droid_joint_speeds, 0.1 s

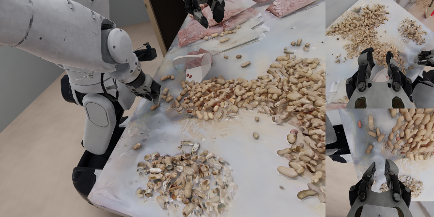R joints 36 -47 -65 -135 -17 4 27, 230 -131 85, 4 35 -94, 100 -9 1, 26. L joints 11 -48 -10 -117 15 18 -43, 430 -16 248, 44 -61 -66, -81 -59 0, 33. Camera 507 -574 476, -39 65 -65, 92 24 -31

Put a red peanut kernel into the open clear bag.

[-0.18, -0.21, 0.21, -0.03, 0.10, 0.19, 0.05, 0.78, -0.02, 0.03, -0.02, 0.01, -0.02, -0.01, -0.02, 0.72]
